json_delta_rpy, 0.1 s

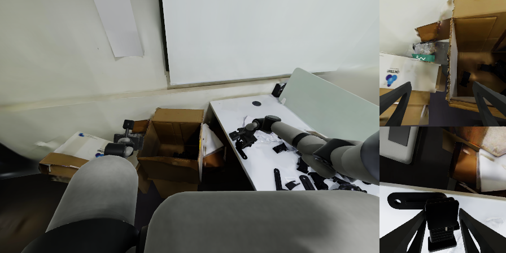R 545 -227 62, -5 18 -98, 95 32 1, 48. L 519 379 149, 75 12 -65, 0 -98 -19, 89. Base. Camera 60 65 702, 71 1 -71, 0 -100 -2

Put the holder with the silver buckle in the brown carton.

{"right": {"position": {"x": 0.3, "y": 6.3, "z": 10.6}, "rotation": {"roll": 0.1, "pitch": 0.0, "yaw": 0.2}, "grip": 0.33}}
